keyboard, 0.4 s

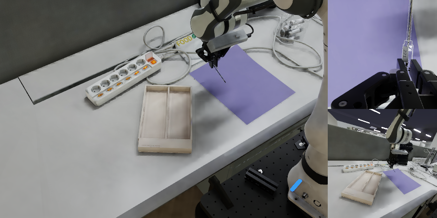R 181 1007 1052, 7 100 -2, -93 5 -37, 13. Camera 1115, 0 77 64, 100 0 0

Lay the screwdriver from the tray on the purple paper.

> d31 f11 w11 i1 e12 j1 x13
